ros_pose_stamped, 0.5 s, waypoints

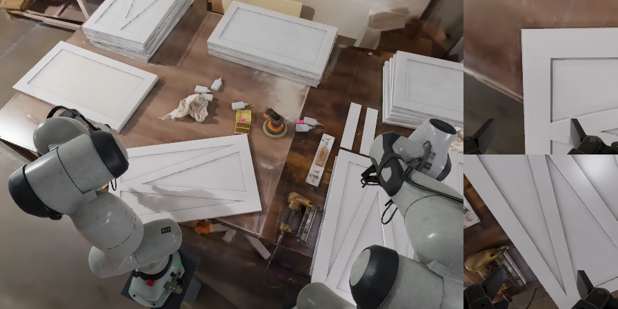R 460 -364 248, -22 3 -98, -46 -88 8, 88. L 265 672 110, -1 0 -100, 49 -87 0, 88. Camera -43 -15 1203, 44 17 -88, 36 -93 0
right_pose: {position: {x: 0.4597, y: -0.3636, z: 0.2483}, orientation: {x: 0.964, y: -0.240, z: -0.110, w: 0.013}}
right_gripper: {position: 0.0878}
left_pose: {position: {x: 0.2646, y: 0.6716, z: 0.1100}, orientation: {x: -0.967, y: -0.253, z: 0.003, w: 0.000}}
left_gripper: {position: 0.0878}

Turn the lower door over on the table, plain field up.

right_pose: {position: {x: 0.5657, y: -0.1672, z: 0.1670}, orientation: {x: 0.994, y: 0.027, z: -0.086, w: 0.070}}
left_pose: {position: {x: 0.2648, y: 0.6716, z: 0.1101}, orientation: {x: -0.967, y: -0.256, z: 0.002, w: -0.006}}
